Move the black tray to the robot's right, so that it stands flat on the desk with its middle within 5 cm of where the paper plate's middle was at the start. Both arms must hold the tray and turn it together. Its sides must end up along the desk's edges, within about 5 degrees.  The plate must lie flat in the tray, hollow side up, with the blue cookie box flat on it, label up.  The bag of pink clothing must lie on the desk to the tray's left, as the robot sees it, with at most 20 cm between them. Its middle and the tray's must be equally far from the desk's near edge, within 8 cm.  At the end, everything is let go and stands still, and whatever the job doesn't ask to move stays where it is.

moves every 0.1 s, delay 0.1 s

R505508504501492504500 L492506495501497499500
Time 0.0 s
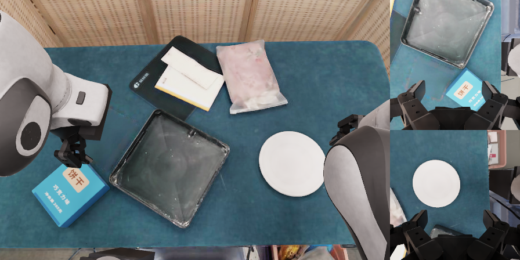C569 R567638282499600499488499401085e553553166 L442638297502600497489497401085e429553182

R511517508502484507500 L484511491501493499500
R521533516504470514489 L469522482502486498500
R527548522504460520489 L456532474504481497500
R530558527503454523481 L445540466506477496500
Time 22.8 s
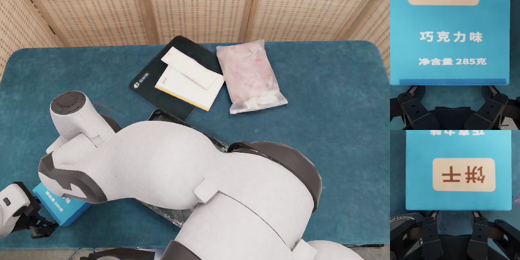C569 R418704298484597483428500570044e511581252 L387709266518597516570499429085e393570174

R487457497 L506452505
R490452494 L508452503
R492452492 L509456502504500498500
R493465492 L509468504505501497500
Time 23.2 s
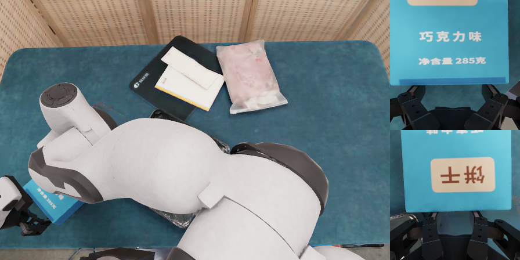C569 R416696300483597484429499570044e512579251 L386698266514598513572499430085e403567170

R494479493 L510478506506501497500
R495490493 L510485507505501496500
R496496493 L510489507504502497500
R496497493 L510490506503502497500
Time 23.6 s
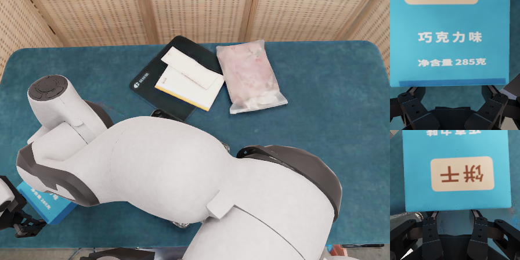C569 R416690300483597485428499570044e514575249 L386694266515598515572500431085e409569164

R495497493 L509490506503502497500e504517482
R494496493 L508491506503501498500e504516482
R493496494 L507492507504501498500
R492496494 L507493506504501498500
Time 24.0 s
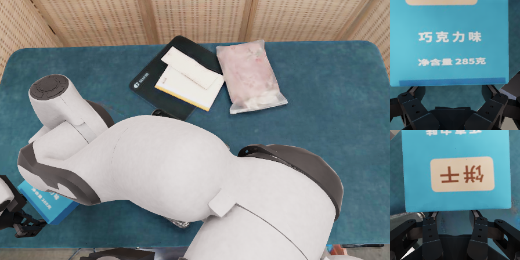C569 R416690300484597484429500570044e514575249 L386693266516598514572499430085e409571162

R492496494 L507494506503501498500
R492496493 L506495505503501499500
R492496493 L506496505503501499500
R491496493 L506496505503501499500
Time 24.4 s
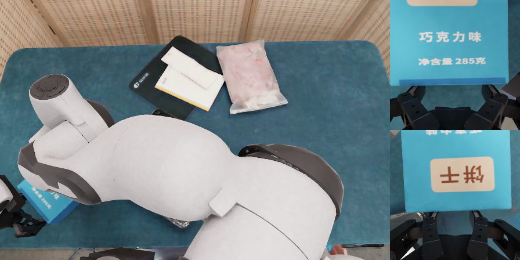C569 R417690300484597484429500570044e514575249 L386693266516598515572499430085e409572161

R491496494 L506496505503501499500
R491496494 L506496505503501499500
R492496494 L507496505503501499500
R492496494 L507496505503501499500
R492496494 L507496505503501499500
R492496494 L507496505503501499500
R504495494500506501500 L514495510503506499500
R516494493500511500500 L522494515503511498500
R536491493501518500500 L535493523503519498500
R552488493502524500500 L546492530503525497500
R563485492503528500500 L555491536502529497500
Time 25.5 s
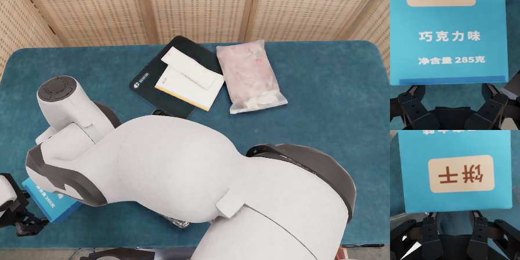C569 R423691299485598485436502577044e517572248 L390692268517597515564500424085e407573162

R568482490503530501500 L561491539502531497500
R568481487503532501500 L563492539501532497500e439513532
R565480486503533502500 L564493537500533497500e438512542
R560480486503533502500 L564492537500533496500
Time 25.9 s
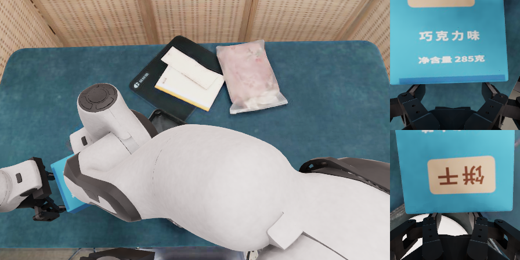C569 R445689298486599491460503592044e527561241 L404690278521597510540501408085e394574169

R557480488503533502500 L564492538500533496500
R553480490503533502500 L565492538500532495500
R551481492503533502500 L566493537500532496500
R549481494503533503500 L568494537499532496500
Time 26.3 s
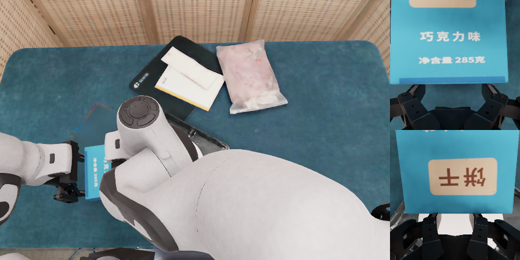C569 R466687294489599496490503599044e535553230 L421688289524597503509501400085e379574185

R547482495504533503500 L569495536499532496500
R545482497504533503500 L570496535498532496500
R542482498504533502500 L570497534498531497500
R534486500504531502500 L564502531498530497500
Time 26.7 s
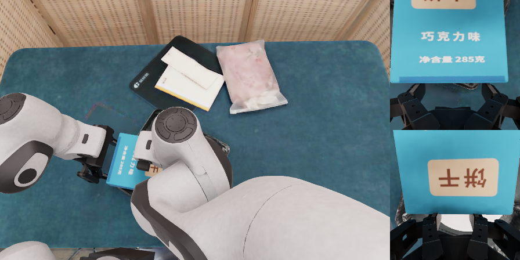C569 R484686290492600499522503597044e542548221 L440686299526596495477501403085e370575209

R527490502505529502500 L558507528498528498500
R517501508505520503500 L545517521498519498500
R511511512506512503500 L534525514498511499500
R503519516506506503500 L521532507498505499500
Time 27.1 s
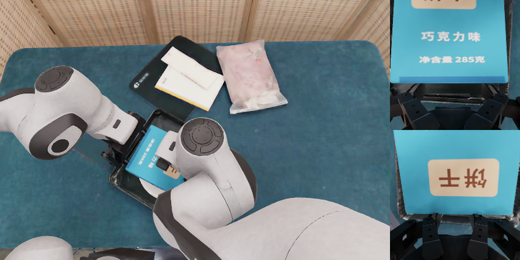C569 R495687287494600500547503588044e546546216 L455688307525596487452501412085e369577233

R496526518505503503500 L513536505
R491526519504502503500 L506533505
R489526520504501503500 L504528506
R489521521504501503500 L503521507
